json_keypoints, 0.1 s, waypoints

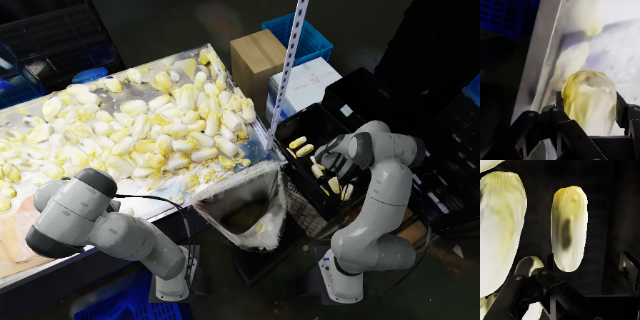R 447 -381 -120, -14 22 -97, -54 80 26, 72. L 180 661 31, -1 -1 -100, 74 68 -1, 52. Camera -174 44 1228, 50 3 -87, 1 -100 -3
{"right": {"points": [464.3, -407.7, -4.5, 471.9, -418.2, -132.3, 422.6, -344.8, -108.5]}, "left": {"points": [181.0, 661.4, 151.2, 206.4, 684.9, 30.9, 153.7, 636.4, 31.6]}}

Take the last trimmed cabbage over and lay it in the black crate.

{"right": {"points": [464.3, -407.4, 65.5, 472.0, -418.3, -62.2, 422.6, -344.6, -38.5]}, "left": {"points": [190.4, 651.3, 211.2, 201.8, 661.5, 91.2, 178.5, 640.0, 91.3]}}
